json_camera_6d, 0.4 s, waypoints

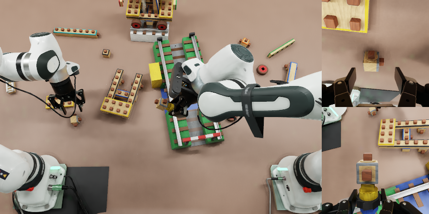R 44 5 877, -47 41 78, 13 -84 53, 45. L -385 18 1038, 9 76 64, 98 -18 8, 66. Camera 1035, -1 -35 -94
{"right": {"position": [0.044, 0.005, 0.877], "rotation": [-0.871, -0.349, -0.346, 0.128, -0.841, 0.526], "gripper": 0.045}, "left": {"position": [-0.385, 0.018, 1.038], "rotation": [-0.180, -0.619, 0.764, 0.980, -0.181, 0.083], "gripper": 0.066}}

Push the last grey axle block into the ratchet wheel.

{"right": {"position": [0.044, 0.005, 0.877], "rotation": [-0.871, -0.349, -0.346, 0.127, -0.841, 0.526], "gripper": 0.005}, "left": {"position": [-0.385, 0.047, 1.061], "rotation": [-0.152, -0.612, 0.776, 0.983, -0.178, 0.052], "gripper": 0.067}}
